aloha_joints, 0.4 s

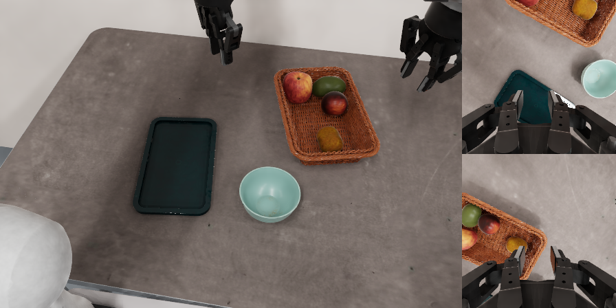R joints 10 -7 -4 -137 3 132 9, 485 -244 249, 4 6 -100, -76 -64 -7, 34. L joints -1 -2 -19 -129 -6 128 -11, 487 117 257, 0 -7 -100, -77 -64 5, 34. Camera -113 -1 713, 61 10 -78, 17 -99 0
[-0.012, -0.036, -0.330, -2.250, -0.101, 2.236, -0.190, 0.40, 0.170, -0.127, -0.061, -2.388, 0.060, 2.302, 0.153, 0.40]

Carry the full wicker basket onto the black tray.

[-0.061, 0.186, -0.339, -2.095, -0.055, 2.305, -0.519, 0.40, 0.182, 0.066, -0.065, -2.257, 0.148, 2.352, -0.151, 0.40]
